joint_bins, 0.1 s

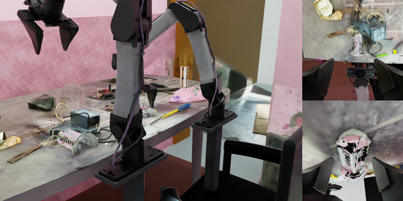R joints 18 108 70 -54 0 44, 279 -113 23, -3 0 -100, -45 -89 1, 86. L joints 12 85 110 -86 5 10, 274 281 309, 49 2 -87, 1 -100 -2, 87. Camera -558 813 443, 62 -73 -30, -76 -65 0

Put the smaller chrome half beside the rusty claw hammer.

129 128 128 128 128 129 255 128 128 128 128 128 128 255
